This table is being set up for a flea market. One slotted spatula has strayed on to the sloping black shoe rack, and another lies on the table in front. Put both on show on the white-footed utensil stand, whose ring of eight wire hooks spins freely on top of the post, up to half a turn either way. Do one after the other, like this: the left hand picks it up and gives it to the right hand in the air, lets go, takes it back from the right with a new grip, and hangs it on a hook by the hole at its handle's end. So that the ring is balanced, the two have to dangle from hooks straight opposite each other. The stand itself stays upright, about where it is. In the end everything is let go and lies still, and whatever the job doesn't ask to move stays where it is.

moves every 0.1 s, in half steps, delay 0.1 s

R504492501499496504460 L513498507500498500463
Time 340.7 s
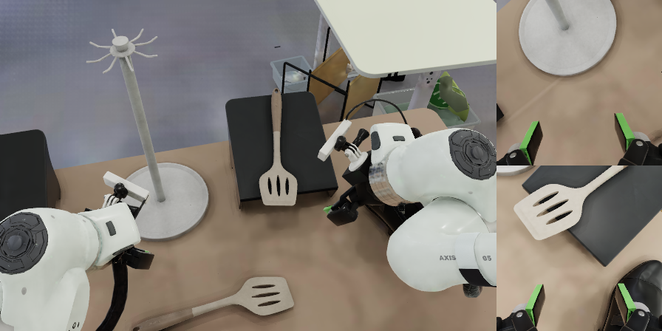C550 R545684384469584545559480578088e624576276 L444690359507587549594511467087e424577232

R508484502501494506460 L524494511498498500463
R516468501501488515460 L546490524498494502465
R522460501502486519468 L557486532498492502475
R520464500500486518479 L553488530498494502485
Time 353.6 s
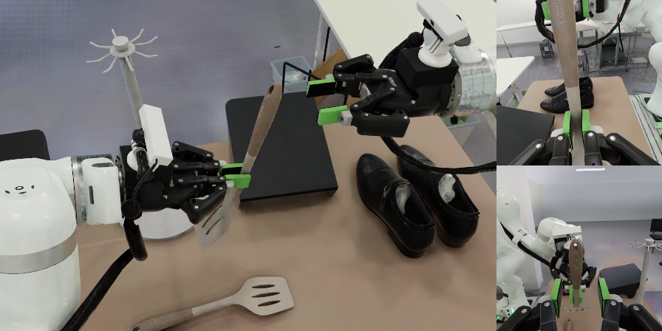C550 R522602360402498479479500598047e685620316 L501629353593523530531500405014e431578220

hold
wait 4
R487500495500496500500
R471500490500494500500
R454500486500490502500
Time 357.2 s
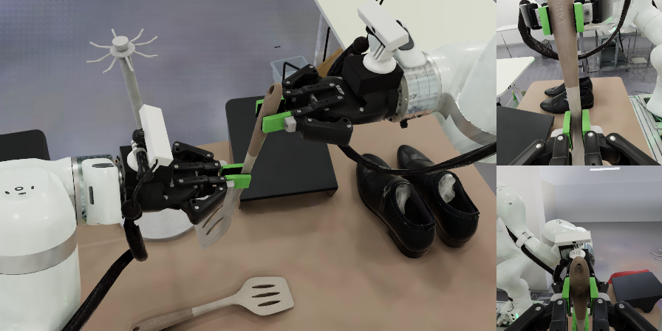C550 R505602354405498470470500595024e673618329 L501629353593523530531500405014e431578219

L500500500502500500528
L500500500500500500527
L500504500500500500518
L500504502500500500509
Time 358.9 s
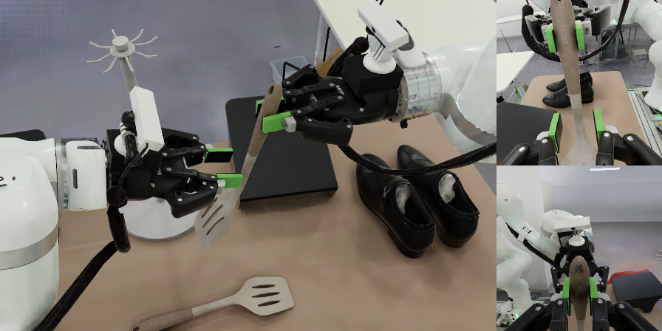C550 R505602354405498470470500595024e673618329 L497621352590532529531501405042e431579215

L504446503490500527500
L502462500494502517500
L498494498496502507500
hold
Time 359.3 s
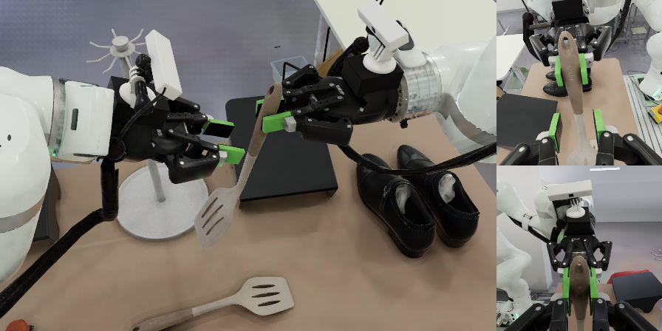C550 R505602354405498470470500595024e673618329 L497611352584546527530501405042e433579214

hold
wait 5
L512506502
L523514507
L520512510
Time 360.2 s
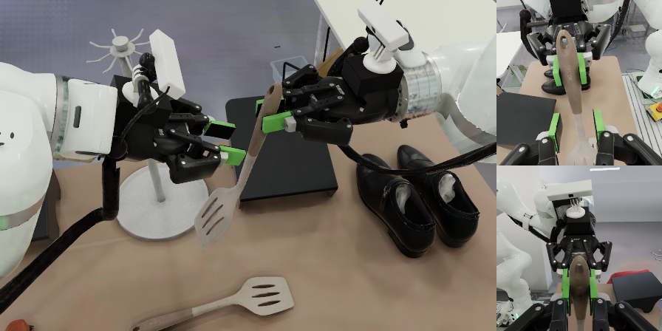C550 R505602354405498470470500595024e673618329 L499612352584548526530500405042e433579215

L516508510
L514506509
L519508508
L516508510
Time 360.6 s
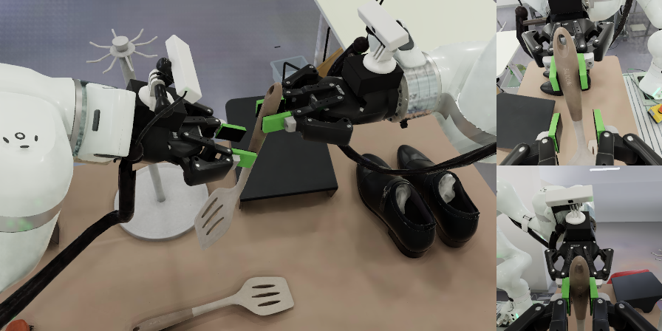C550 R505602354405498470470500595024e673618329 L502614353584548526530500405042e433579216

L515504507
L509502506
L511502506
L511504506
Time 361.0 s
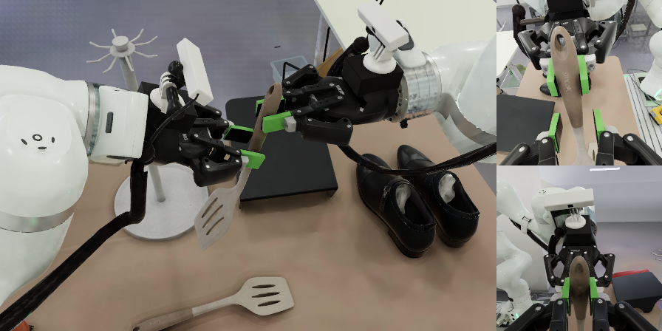C550 R505602354405498470470500595024e673618329 L504615354584548526530500405042e433579218

L513504507
L507502506
L503498505
L502498502500500500460
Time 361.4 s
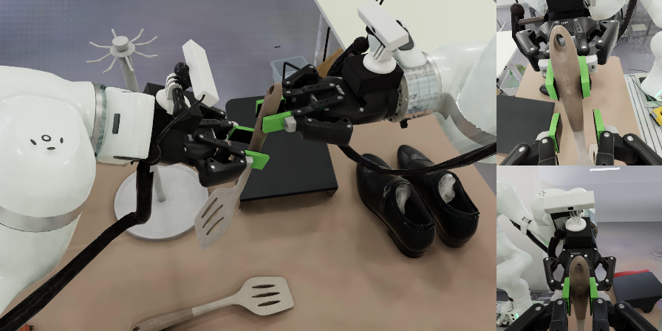C550 R505602354405498470470500595024e673618329 L505616354584548526530500405042e433578218

L502498502500500500460
L502498502500500500461
L502500502500500500471
L502500502500500500480
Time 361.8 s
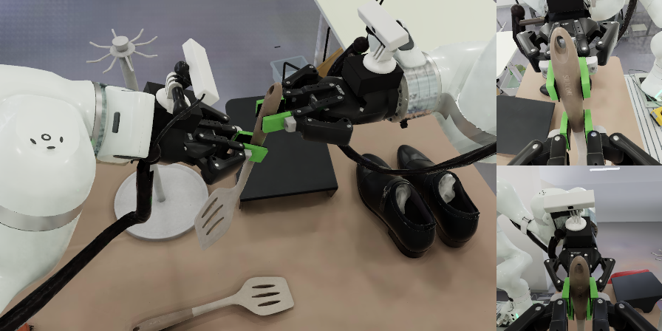C550 R505602354405498470470500595024e673618329 L505616354584548527530500405019e433578219

L502500502500500500482
L502500500500500500482
L502500500500500500482
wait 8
R500500498500500500524
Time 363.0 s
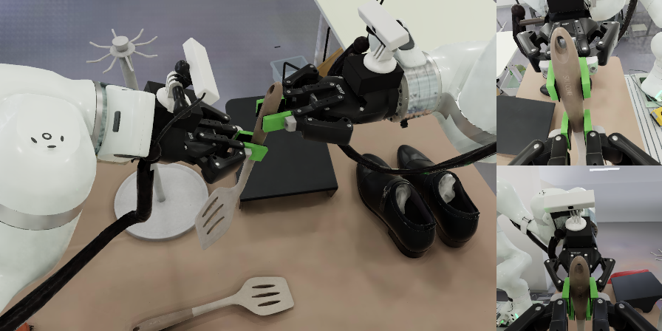C550 R505602354405498470470500595024e673618329 L506616354584548527530500405018e433578219

R500500498500500500524
R500500498500500500524
R502502502500500500516
R503502505500500500506 L496498499
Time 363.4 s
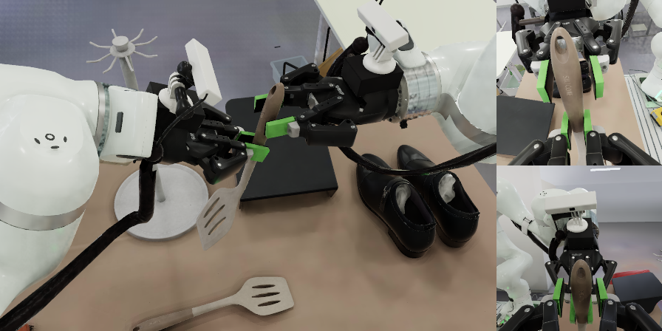C550 R505602353405498470470500595045e673618329 L506616354584548526530500405018e433578219

hold
hold
hold
hold
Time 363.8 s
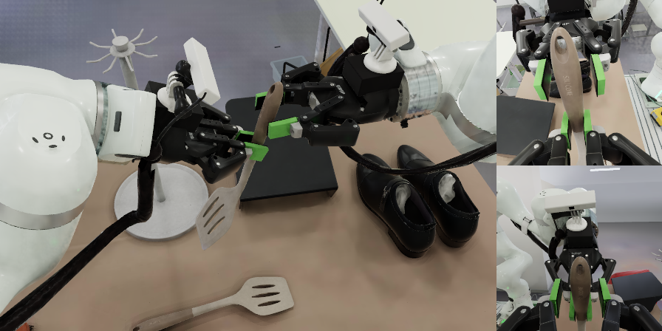C550 R505602354405498470470500595048e673618329 L506616354584548526530500405018e433578219

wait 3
R510500502
R521500506
R536502524500502498500 L498500502
R542502535501504496500 L493500503
R518500553502506492474 L472502504500498500490
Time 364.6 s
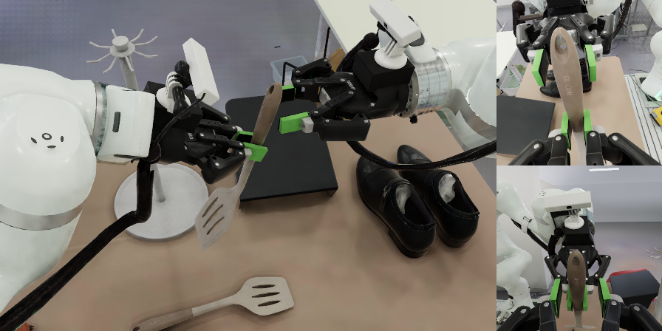C550 R510602357404498471471500596048e675618327 L505616354584548527530500405018e433578219

R493500564501510488474 L453506509500496498490
R476500556501508488477 L456506505
R475498552502508490488 L454506507502498498490
R477498559502508490500 L443504510502496498490
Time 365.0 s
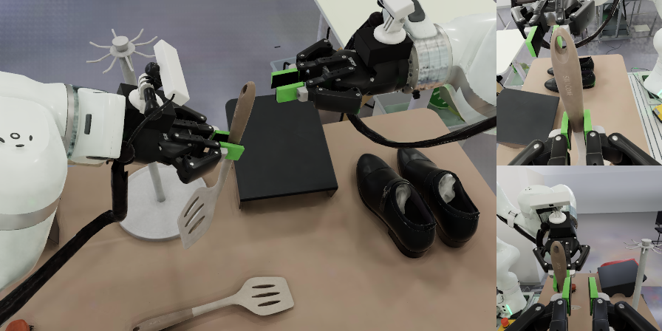C550 R510602369403505477477501597023e672612325 L497617356584547528532500405018e432578218

R471498568500510490500 L426506513503494496490
R475496540500506492500 L454504505
R477498540502506492500 L460504506
R479500551502508492500 L449506510500498498490
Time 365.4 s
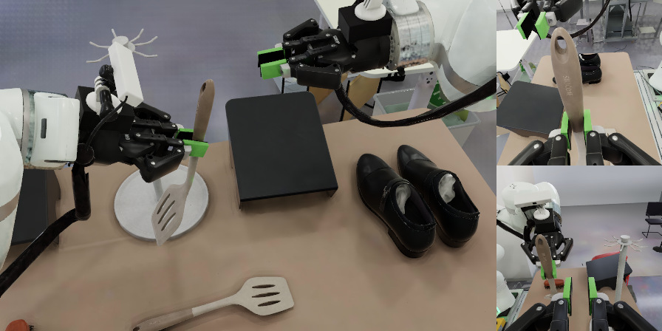C550 R505602379402511482482501598022e664606326 L485618358584545532535501406018e431578218

R471498568502510490500 L424508513501496496490
R473498541502506492500 L451508508
R472500535500506492500 L460504508500498498490
R467502540500508492500 L448504514500496498490
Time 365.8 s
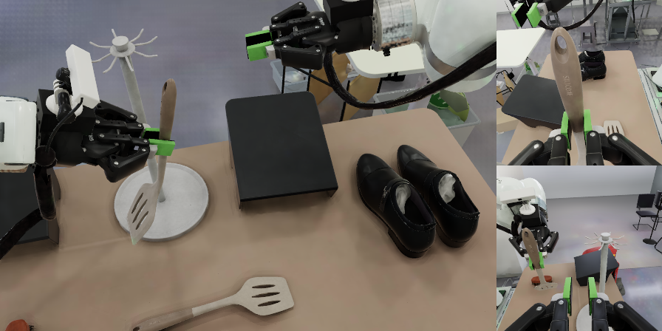C550 R501602390402517488488501599022e656601327 L474619360584543534537501407018e429578219

R453502549502510490500 L425508517502494498490
R461500531501506494500 L453508509
R460504526501506494500 L460506508500498498490
R455508529501506494500 L445506511
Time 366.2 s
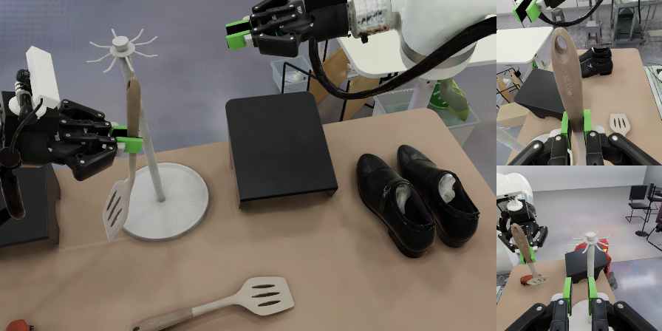C550 R494602397403522493493501600022e646598328 L462620362583542537540502408018e428578220

R434508533502508492500 L421508514501496496490
R449502520501506494500 L453504511
R461504520501504496500 L462506516502496500490
R460506524499504494500 L452510525500496500490
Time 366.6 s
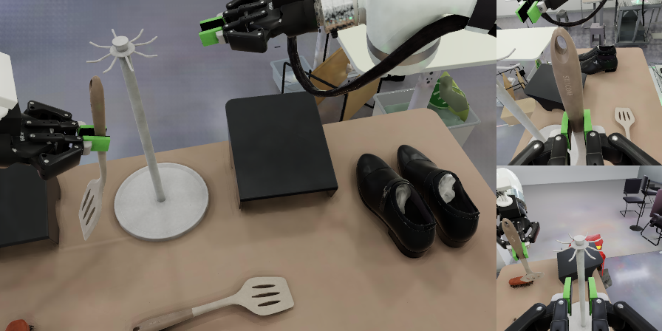C550 R484604402404526497497500600022e635596330 L451621364583540539542501409018e426577224

R441508526499506494500 L430516532500494498490
R449500518501506494500 L441520539
R472500515 L451520547500496500490
R485502513500502498500 L454522554500494500490
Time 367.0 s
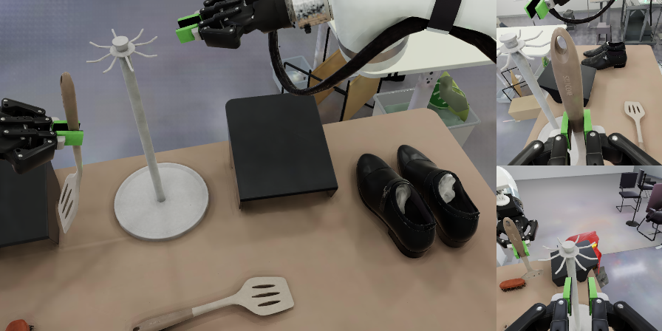C550 R475606406405530500500500600022e626597332 L438624370582539542545501411018e423577230

R489500506 L470514535
R490496500 L478514536500496498490
R500496502 L479514541
L471522551498496500490
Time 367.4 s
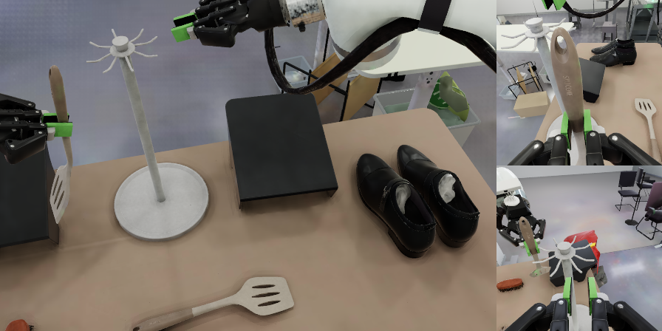C550 R473606407405531501501500600022e624597333 L432627377581538545548501412018e421577238

L482514535
L499504524500498500490
L507504524
L508510528500496500490
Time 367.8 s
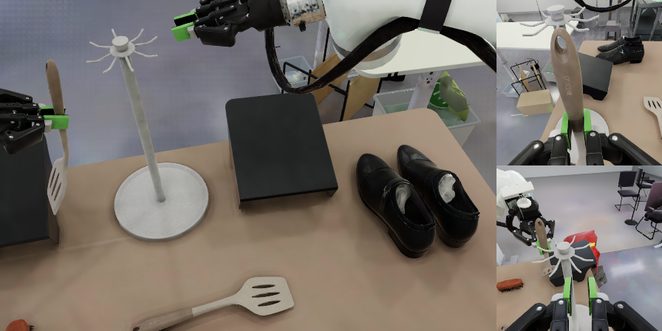C550 R473606407405531501501500600022e624597333 L429630384580539546549501413018e419577244

L512508523
L512504513
L514502509
L514504511
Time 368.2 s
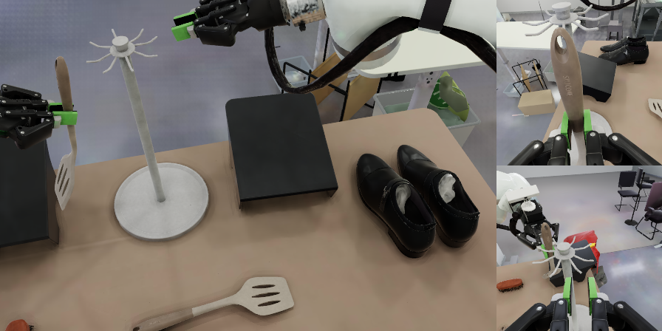C550 R473606407405531501501500600022e624597333 L431631387580539547550501414018e419578246

L510504510
L508504510
L508502510
L509502508
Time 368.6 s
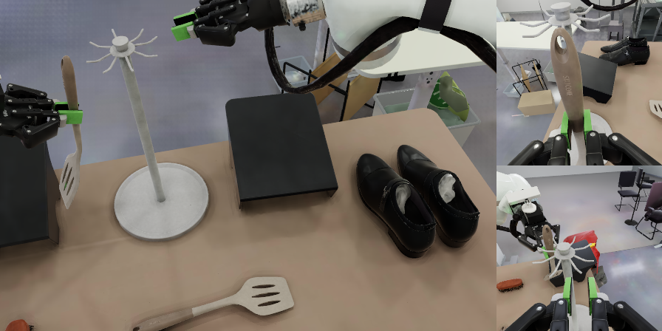C550 R473606407405531501501500600022e624597333 L433631388579539547550501414018e419578247

L505502507
L501502506
L501502504
L501502504
L501502504
L501500504
hold
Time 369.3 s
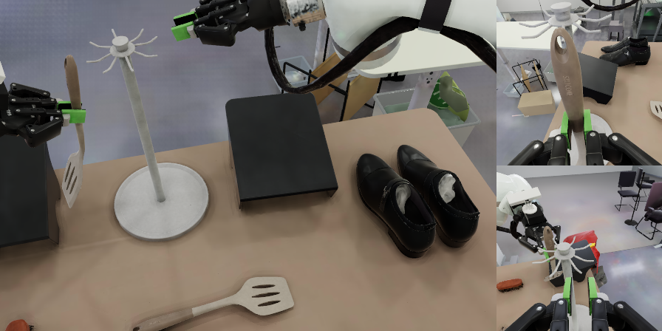C550 R473606407405531501501500600022e624597333 L434632389579539547551501414018e419578247

hold
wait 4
L504504501
L505508503
L511510506
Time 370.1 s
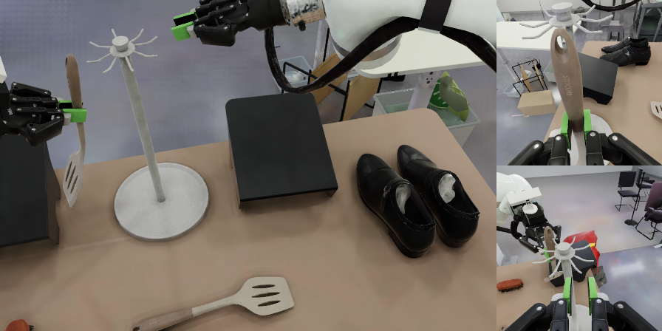C550 R473606407405531501501500600022e624597333 L434632389579539547551501414018e419578248

L512510509
L516508512
L516506512500500498490
L516504512
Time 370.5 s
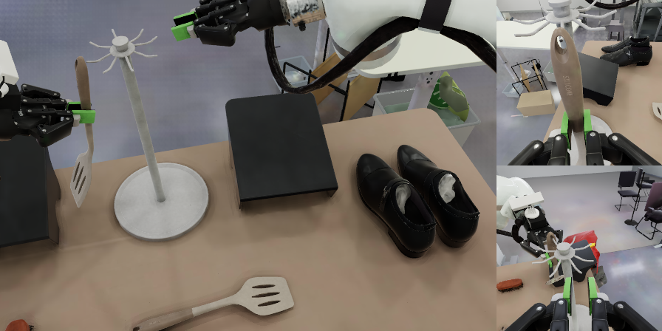C550 R473606407405531501501500600022e624597333 L437634391579539547551500414018e419578249

L516506512502500498490
L516504512505500495490
L516504512506500491490
L514504509506500489490
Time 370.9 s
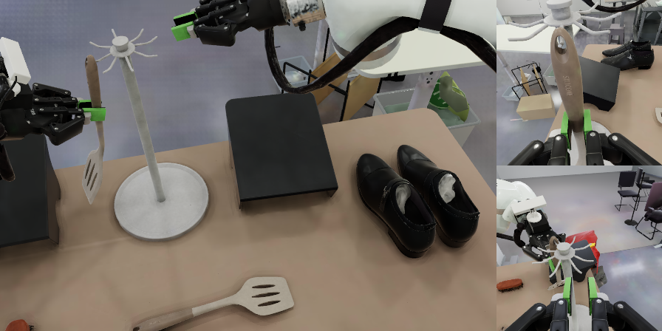C550 R473606407405531501501500600022e624597333 L441635393580536548551501414018e419579251

L515502507506500489490
L511500504506500493490
L509502504506500493490
L509500506506500491490
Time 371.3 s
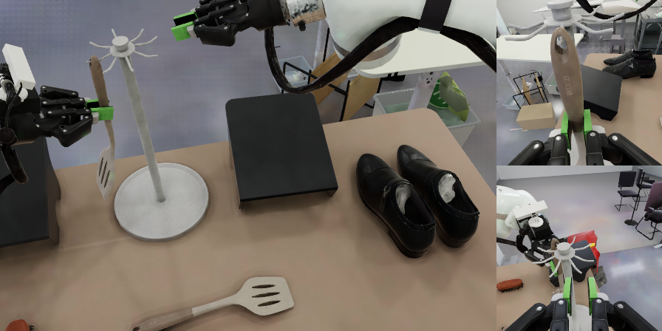C550 R473606407405531501501500600022e624597333 L443635395582529549551501414018e419579253

L511502506506500491490
L509502504506502493490
L509498504506502493490
L505500503503500495490
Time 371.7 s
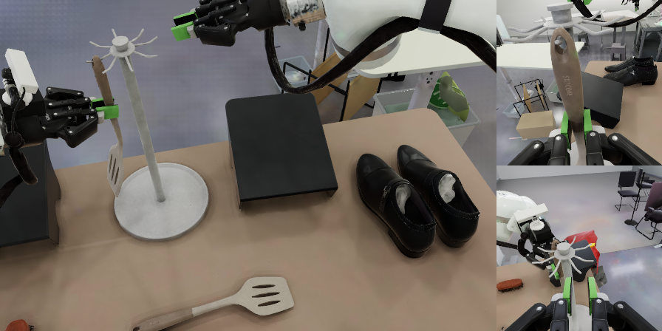C550 R473606407405531501501500600022e624597333 L445636396584522550551501414018e419579254

hold
hold
hold
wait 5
L500500500500500500524
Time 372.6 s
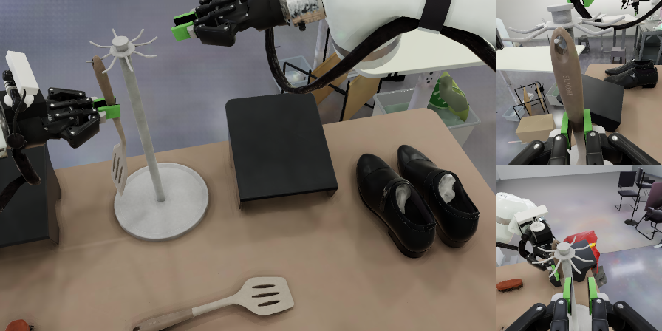C550 R473606407405531501501500600022e624597333 L446636396584520550551501414018e419580255

L500500500500500500524
L500500500500500500524
L500500500500500500516
L500502500500500500507
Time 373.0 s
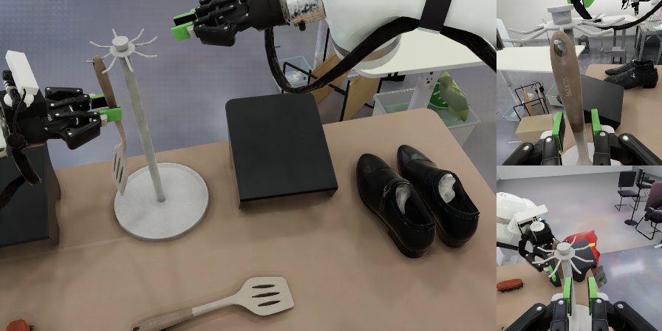C550 R473606407405531501501500600022e624597333 L446636396584520550551501414038e419580255

hold
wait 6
R490506500 L484500490
R478512497 L467500481
R461518500 L449500463498500500500
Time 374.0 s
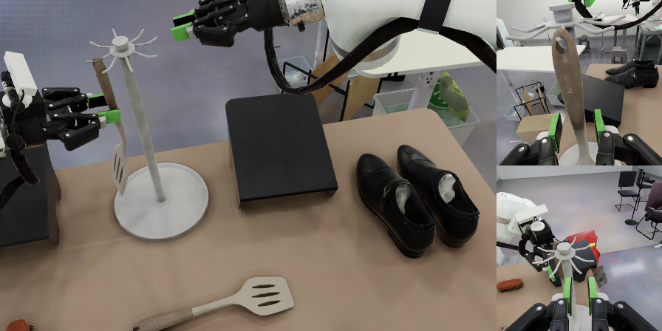C550 R472607407405531501501500600022e623597333 L444636396584520551552501414042e419580254

R453518502 L442500453496500499500
R466512505 L460502465
R480508498500504500500 L483508466484494497508
R489506494500506498500 L496514462473486494508
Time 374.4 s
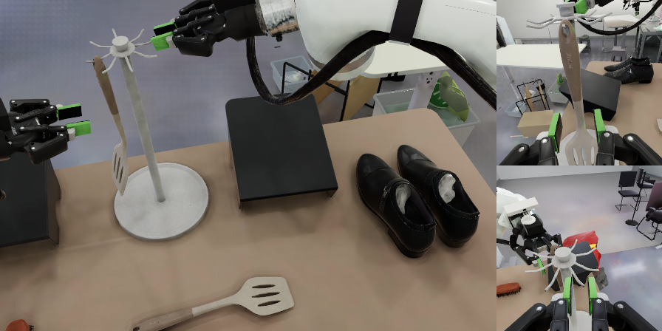C550 R464610406405530501501500600022e618599335 L434636389583521551553497415043e418578249

R494506478500508498500 L497514448468482495506
R502502472500512500500 L499512445466482495500
R509502469500512500500 L502518451465482493500
R507504469500512500500 L501518455465480493500
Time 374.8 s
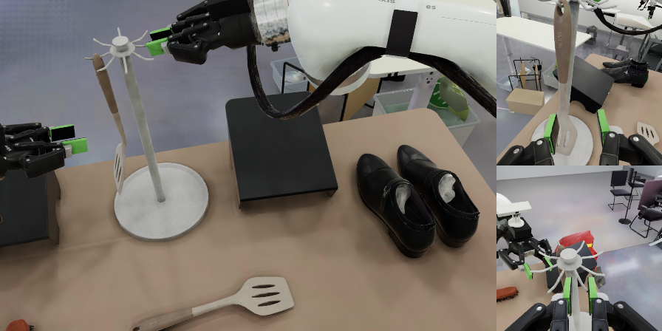C550 R464610402405531508508500600022e618597332 L433639380578529556563476426050e421577238

R500502469500512500500 L503520456466480495500
R498502471500512500500 L505520458468478495500
R492502470500512500500 L508520463468478495500
R490500471500512500500 L508524463468478495500
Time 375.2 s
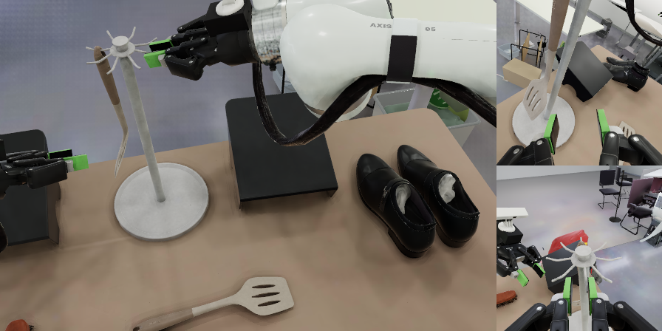C550 R463611396406531516517500599022e619592326 L434643372570539559571457445050e425577227

R485502474500512500500 L509522465466478495500
R483500474500512500500 L507524465467476493500
R496496479500510500500 L509522465468476495500
R512492482500508500500 L509524467468476495500
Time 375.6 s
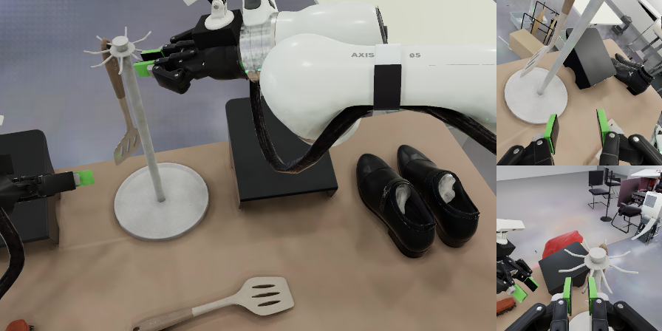C550 R461611391408531524525500597022e616589321 L436648365562550560576443469050e429578218

R546490487 L510524470470476496500
R566490487500498500500 L508524473472476496500
R553496491 L506516481482484498500
R549500492500494500520 L505512485486488499500
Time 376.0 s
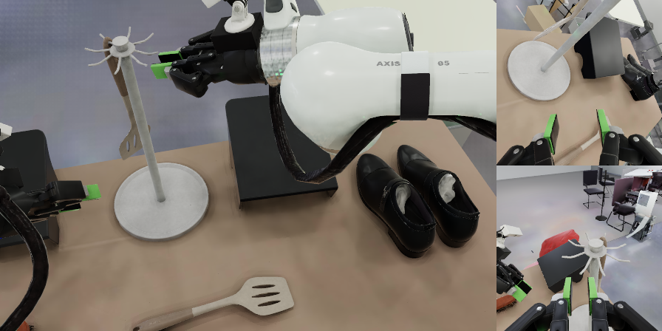C550 R469609388409531526527500596022e623586316 L438652360554560559577436494050e433580212

R555506491500494500520 L505514485482486496500
R577508496500494500516 L508518481480482498500
R552504497500494500506 L505508485488488499500
R544504493500494500500 L503510484488490499500
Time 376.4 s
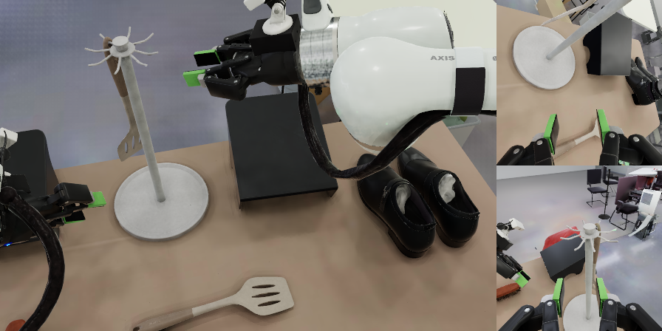C550 R481611388408531523524500597042e635587316 L439655357549565557575435509050e435581210

R553504491 L503514484484486499500
R577506496500494500500e584524499 L508516481480484498500
R556504495500494502500e566524506 L505510487488488499500
R548504494500494502500 L505512487488488499500
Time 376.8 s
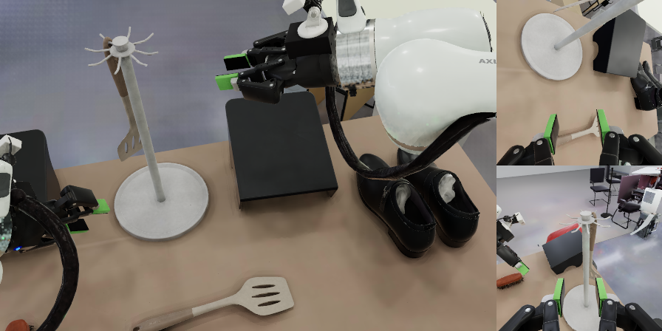C550 R493612387407531521522500598042e647589315 L440658354545570555573435523050e438582207

R555506493502494500500 L507516485484484499500
R575506495500494500500 L510518482482482498500
R556502495500494500500 L503510486488488499500
R548502494502494500500 L502512488488488499500
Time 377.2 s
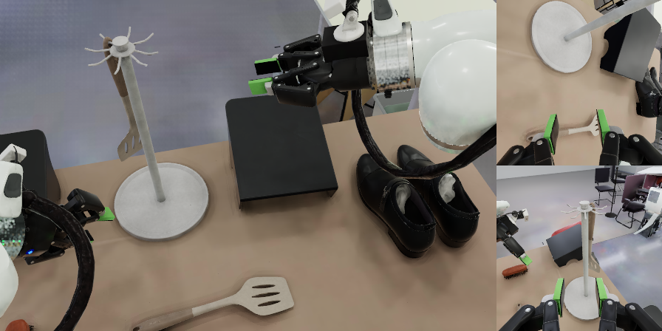C550 R505614387407531517518500598042e658594314 L442661352541575552569437537050e441583206

R551506492 L507514487484484499500
R576508498500494500500 L512518484482482498500
R558504496500494500500 L507510487488488499500
R550502494500494500500 L503512486488488499500
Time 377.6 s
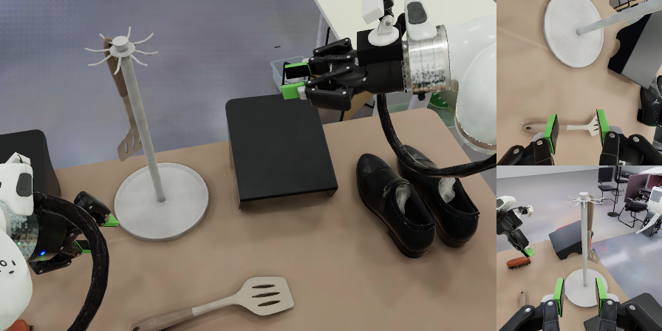C550 R517616387406531515515500599042e668598310 L443664350536580548563441550050e444584205

R552506495502496500500 L505514485484484499500
R577508496502494500500 L510518482482482500500
R558502496 L507510487490488500500
R548502494500494500500 L504510489490488500500
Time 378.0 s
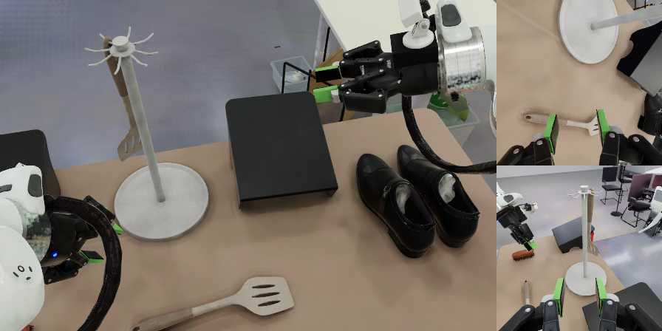C550 R529617386406531512512500599042e677603305 L445667347532584544557446562050e447585205

R550506494 L505516487486482499500
R577508496500494500500 L510518484482480500500
R558504496 L506508489488488499500
R548504496502494500500 L504510489488488499500
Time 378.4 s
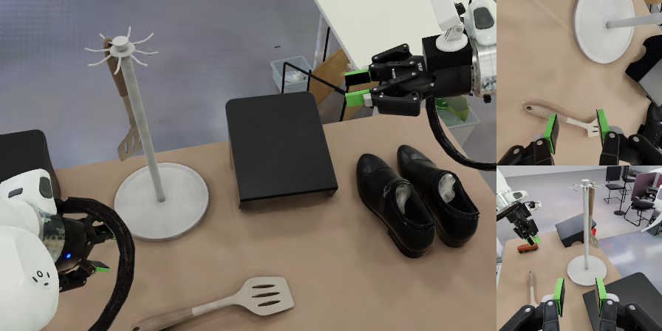C550 R541619386405531509510500600042e684607298 L446670345528588539548452573050e449586205

R549508498502494500500 L507516487486482499500
R576510498500494500500 L512520484484480501500
R560504496 L506510489490486500500
R540504496500496500500 L507514485485482501500
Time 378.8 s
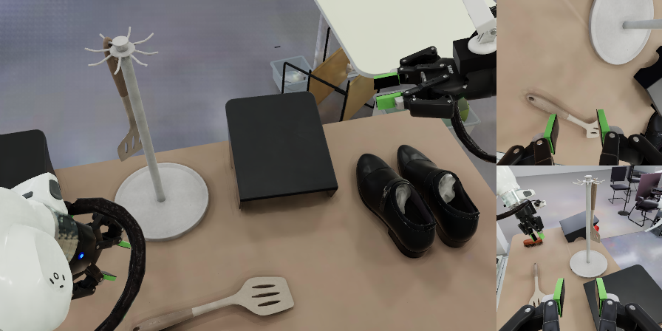C550 R552620386405531506506500600042e689612293 L448673342525591534539458582050e452587206

R533504497 L512524480480472500500
R533502501 L519530477475468501500
R521500498 L517528479477468501500
R496500497 L515528479477468501500
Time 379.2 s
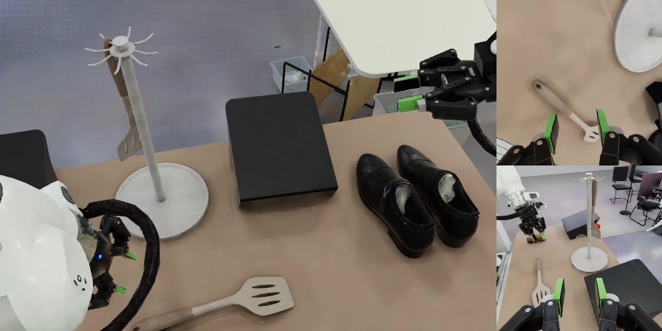C550 R559621385405531505505501600042e692615289 L451678339519595526521470593050e455588207

R494498501 L517530479477466501500
L517532479477466501500
L516528483481470502500
L508516489487482501500
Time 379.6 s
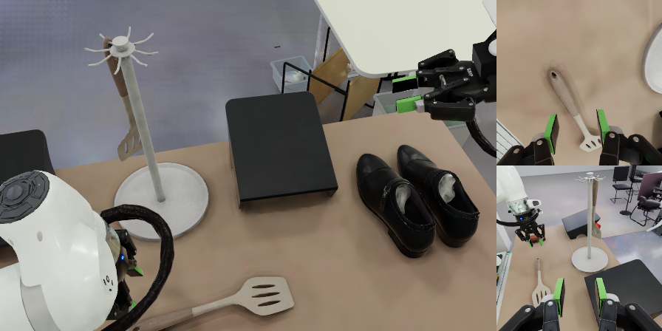C550 R558621385405531505505500600042e692615289 L455685334514598515497485599050e459588210

L506514491489484502500
L506514489489482502500
L508516489489484502500
L508510491492488500500
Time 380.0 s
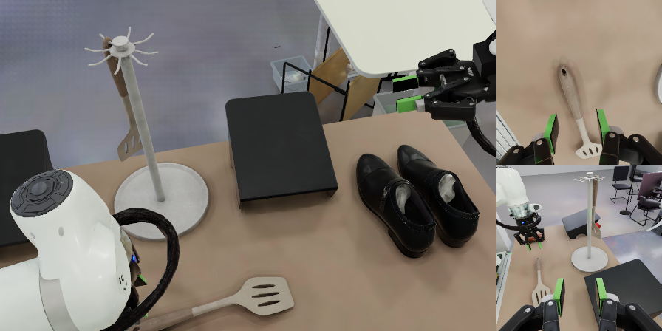C550 R558621385405531504505500600042e692615289 L457688332512599509485493599050e460588212

L503508495494490501500
L503508495494490501500
L504508493491490502500
L506510493492488500500
